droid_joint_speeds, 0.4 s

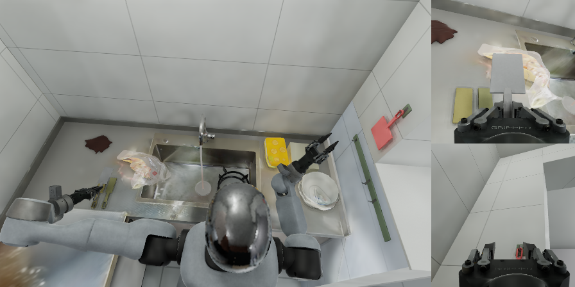R joints -62 70 18 109 -35 -16 65, 453 -393 674, 33 -53 78, -93 -30 19, 45. L joints 59 25 52 -80 -117 -17 54, 307 642 326, 71 -29 -64, -14 -95 28, 14. Camera -149 42 1443, 57 3 -82, 8 -100 2

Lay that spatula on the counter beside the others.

[0.32, 0.13, 0.18, -0.11, 0.25, -0.19, -0.02, 0.55, 0.06, -0.13, -0.01, 0.20, 0.06, -0.03, -0.18, 1.00]
